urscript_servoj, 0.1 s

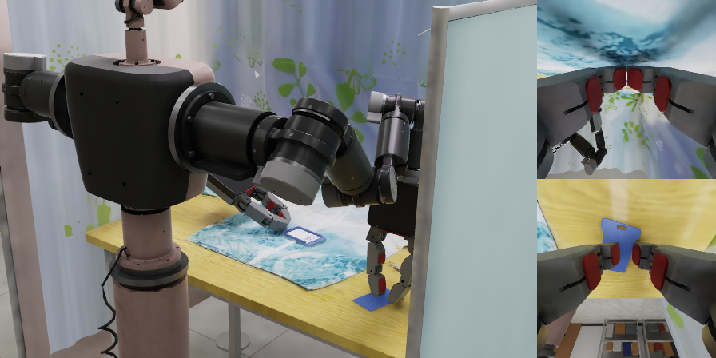R joints -43 97 -112 70 20 -128 -149, 365 -368 13, -24 0 -97, -4 -100 1, 29. L joints 7 98 -116 8 -36 64 -90, 535 37 19, 15 -85 -50, 98 18 -1, 3. Camera -843 -989 752, 74 59 -33, 62 -78 0
servoj([-0.7542, 1.6947, -1.9486, 1.2251, 0.3538, -2.2423, -2.6050]) # right
rq_move(185) # right
servoj([0.1227, 1.7053, -2.0314, 0.1379, -0.6208, 1.1212, -1.5720]) # left
rq_move(247) # left

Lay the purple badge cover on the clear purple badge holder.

rq_move(191) # right
rq_move(248) # left
